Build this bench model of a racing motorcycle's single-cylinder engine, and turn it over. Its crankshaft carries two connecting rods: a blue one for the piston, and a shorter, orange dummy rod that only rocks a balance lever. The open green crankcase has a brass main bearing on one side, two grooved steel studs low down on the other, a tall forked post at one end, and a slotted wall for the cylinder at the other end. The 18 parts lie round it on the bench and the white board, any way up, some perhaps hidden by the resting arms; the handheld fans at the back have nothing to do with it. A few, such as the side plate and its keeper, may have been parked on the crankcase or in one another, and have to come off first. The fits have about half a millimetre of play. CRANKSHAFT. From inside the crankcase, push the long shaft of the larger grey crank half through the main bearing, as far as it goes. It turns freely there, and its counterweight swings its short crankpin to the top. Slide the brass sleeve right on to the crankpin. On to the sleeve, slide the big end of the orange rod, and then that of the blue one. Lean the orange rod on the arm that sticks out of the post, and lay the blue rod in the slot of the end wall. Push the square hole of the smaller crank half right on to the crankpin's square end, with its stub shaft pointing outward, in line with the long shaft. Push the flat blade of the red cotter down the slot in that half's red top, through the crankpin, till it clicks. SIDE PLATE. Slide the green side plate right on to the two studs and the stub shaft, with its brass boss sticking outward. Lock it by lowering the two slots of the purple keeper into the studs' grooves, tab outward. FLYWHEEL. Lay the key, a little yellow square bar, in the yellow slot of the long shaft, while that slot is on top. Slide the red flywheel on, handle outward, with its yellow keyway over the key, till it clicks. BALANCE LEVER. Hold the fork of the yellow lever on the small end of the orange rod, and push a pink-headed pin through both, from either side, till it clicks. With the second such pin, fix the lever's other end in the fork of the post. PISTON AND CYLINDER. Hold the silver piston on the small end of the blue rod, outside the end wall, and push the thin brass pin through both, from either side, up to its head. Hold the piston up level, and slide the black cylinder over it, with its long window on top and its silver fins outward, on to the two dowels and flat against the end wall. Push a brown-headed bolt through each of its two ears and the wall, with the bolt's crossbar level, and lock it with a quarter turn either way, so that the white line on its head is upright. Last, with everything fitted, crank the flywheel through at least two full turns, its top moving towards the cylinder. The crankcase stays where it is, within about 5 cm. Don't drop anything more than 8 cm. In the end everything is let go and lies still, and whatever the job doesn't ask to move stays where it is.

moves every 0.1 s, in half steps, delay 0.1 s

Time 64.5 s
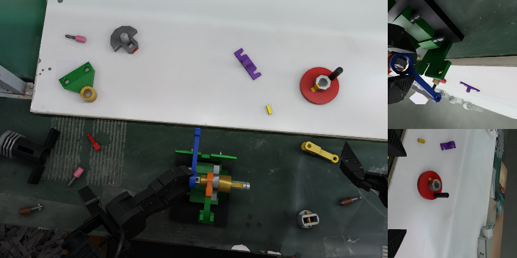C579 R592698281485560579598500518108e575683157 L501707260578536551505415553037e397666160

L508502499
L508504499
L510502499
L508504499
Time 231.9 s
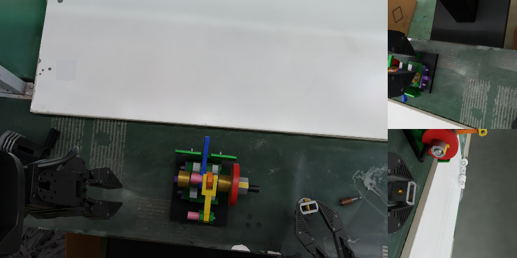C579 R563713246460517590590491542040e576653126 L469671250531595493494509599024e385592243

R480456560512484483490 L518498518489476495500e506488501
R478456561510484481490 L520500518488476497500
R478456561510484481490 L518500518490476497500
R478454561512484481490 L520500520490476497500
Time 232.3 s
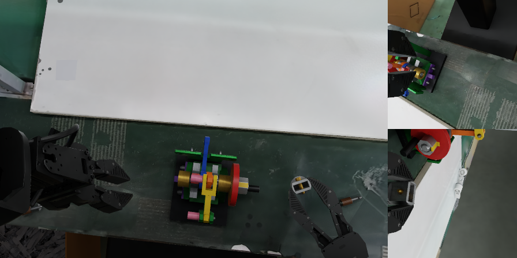C579 R558706257452517586583477551040e582656129 L473670252536593491478518596024e386590244

R479456563512484481490 L524498521489476495500
R478456561510484483490 L527498525489476495500
R476454561510484483490 L527500525489476495500
R476454561512484481490 L529502525490476497500
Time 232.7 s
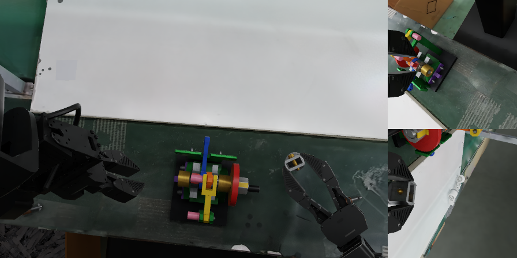C579 R553699269445519581573464558040e588660136 L478670256541591491463526589024e388589245

R476454561512484481490 L527500525490476497500
R476456561510484481490 L529500525488476497500e512508519
R474454561512484481490 L529500527487476495500e512510519
R474454559512484483490 L531502527489478495500
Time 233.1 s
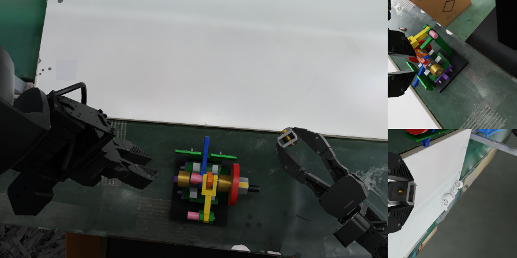C579 R549692280439522576561451562040e596665146 L484669261545589491450534579024e391589248

R474454561510482483490 L531500529490476497500
R472454561510482481490 L533500529490476497500
R474452561512484481490e529522581 L533502529489476495500
R484470536509490489490e507520548 L540502532487472495500
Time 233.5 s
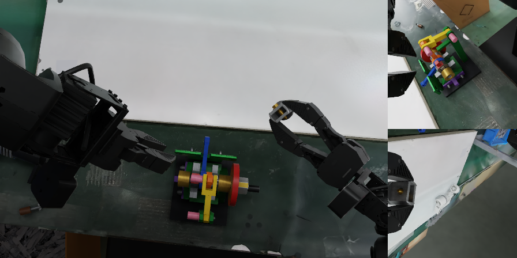C579 R544685292434526570546441566040e603669159 L492669266550586492439542567024e394589251

R496484515 L546502539483468496500
L549500543483466494500e521514526
L547502543483464494500e515518525
L548500539483466494500
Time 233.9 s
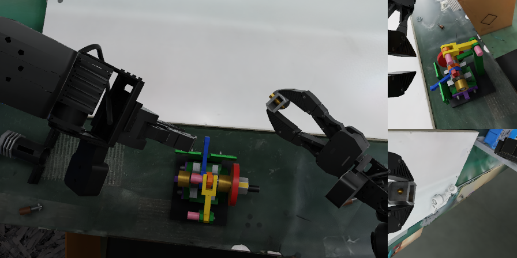C579 R543682295433526569543437565040e604671165 L501669274555583494428551546024e398590255

Re482514498 L548500539485466496500
Re479516496 L546502539485466496500
R502496502 L546502535483466494500
L542502534483466494500e512518519
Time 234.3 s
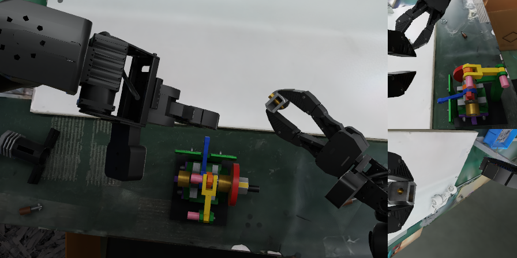C579 R542682295433526569543437565040e602673164 L512668282560580500422559521024e401591259

L540504532483466494500e510520517
L539502528483466494500
Re477516496 L537502524483466494500
Re475518497 L534500520483468494500
